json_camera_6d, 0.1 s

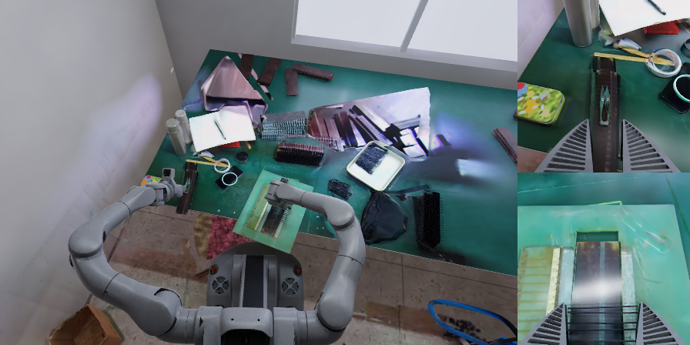R 114 162 1571, 14 26 96, 93 31 -22, 88. L -384 72 1498, 2 -2 100, 100 2 -2, 40. Camera 1420, 0 -56 -83
{"right": {"position": [0.114, 0.162, 1.571], "rotation": [0.354, -0.914, 0.198, 0.925, 0.312, -0.215], "gripper": 0.088}, "left": {"position": [-0.384, 0.072, 1.498], "rotation": [0.019, -1.000, -0.023, 1.000, 0.020, -0.021], "gripper": 0.040}}

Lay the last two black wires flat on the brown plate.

{"right": {"position": [0.114, 0.157, 1.564], "rotation": [0.353, -0.914, 0.197, 0.925, 0.311, -0.217], "gripper": 0.099}, "left": {"position": [-0.384, 0.072, 1.498], "rotation": [0.019, -1.000, -0.023, 1.000, 0.020, -0.022], "gripper": 0.042}}
